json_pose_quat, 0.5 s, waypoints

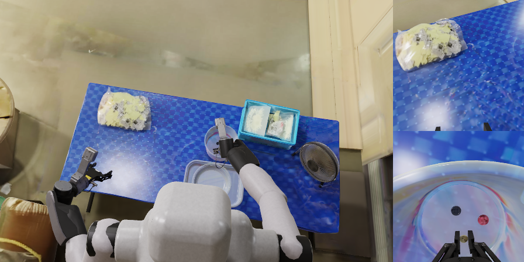R 425 -92 13, 18 2 -98, 17 -99 1, 12. L 269 421 174, 53 -22 -82, -41 -91 -1, 70. Camera 16 5 1548, 31 2 -95, 7 -100 0
{"right": {"position": [0.425, -0.092, 0.013], "rotation": [0.002, -0.992, -0.086, -0.091], "gripper": 0.012}, "left": {"position": [0.269, 0.421, 0.174], "rotation": [0.057, 0.932, -0.201, 0.295], "gripper": 0.070}}

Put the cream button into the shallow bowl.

{"right": {"position": [0.420, -0.090, 0.034], "rotation": [0.006, -0.992, -0.086, -0.087], "gripper": 0.003}}
